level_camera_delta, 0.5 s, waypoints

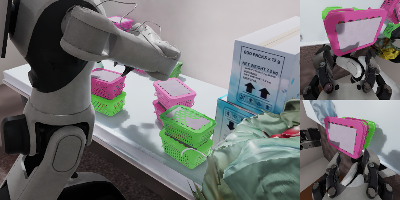R -153 585 1355, -44 78 44, 72 60 -35, 56. L -299 586 1439, 36 90 -23, 77 -43 -48, 81. Camera 833, -1 49 87, 100 1 0

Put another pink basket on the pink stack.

R490501509501497499499 L490501509501495501499
